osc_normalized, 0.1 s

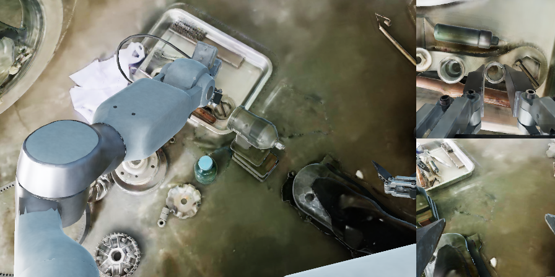R 297 -341 239, 79 20 -58, 25 -97 1, 101. L 563 -30 48, 27 -20 -94, -57 -82 1, 20. Camera 112 71 1203, 29 -7 -96, -22 -97 0

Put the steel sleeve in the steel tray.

[0.000, 0.000, 0.000, 0.000, 0.000, 0.000, -1.00, 0.003, -0.001, 0.000, -0.002, -0.008, 0.001, 0.35]
